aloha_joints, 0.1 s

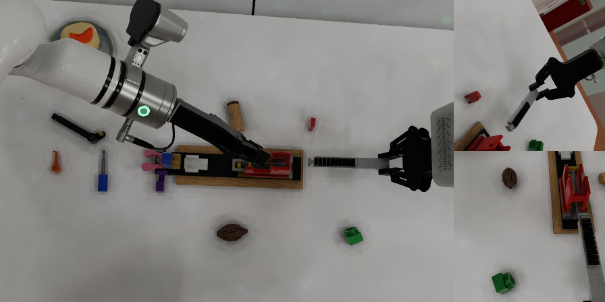R joints 44 72 26 57 131 -52 78, 331 -208 60, 1 50 -87, 100 2 2, 16. L joints -51 -96 -56 -42 -126 74 217, 316 -10 164, -24 -78 -58, -54 -39 75, 16. Camera 159 19 910, 21 1 -98, 5 -100 0
[-0.895, -1.671, -0.976, -0.739, -2.201, 1.294, 3.785, 0.26, 0.774, 1.255, 0.461, 0.995, 2.289, -0.904, 1.367, 0.25]

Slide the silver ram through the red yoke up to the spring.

[-0.895, -1.671, -0.976, -0.739, -2.201, 1.294, 3.785, 0.24, 0.768, 1.301, 0.459, 0.932, 2.291, -0.918, 1.345, 0.02]
